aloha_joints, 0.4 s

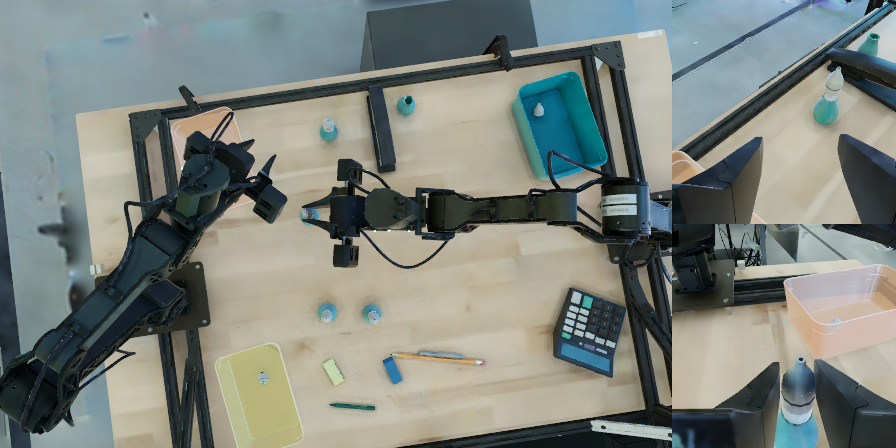R joints -9 133 87 24 1 0, 116 167 107, 19 91 -38, 98 -20 1, 18. L joints 47 58 29 -7 1 2, 226 235 156, 58 -58 -58, -71 -70 -1, 42. Camera 34 131 1009, 6 -1 -100, -15 -99 0
[0.826, 1.005, 0.503, -0.116, 0.019, 0.030, 0.52, -0.152, 2.313, 1.516, 0.422, 0.019, 0.000, 0.23]

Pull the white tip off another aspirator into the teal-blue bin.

[0.823, 1.008, 0.507, -0.119, 0.019, 0.030, 0.53, -0.149, 2.288, 1.468, 0.448, 0.027, 0.004, 0.07]
